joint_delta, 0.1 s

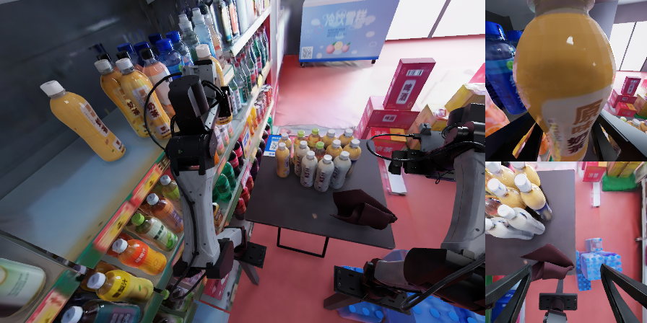R joints -12 78 97 -83 -6 -12, 279 -273 303, 46 1 -89, 1 -100 -1, 98. L joints 14 60 107 -48 0 1, 250 290 565, 97 23 -3, 23 -97 -1, 60. Camera -182 34 799, 60 31 -74, 30 -94 -15

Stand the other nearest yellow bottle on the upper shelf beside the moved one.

L529497580492493495459
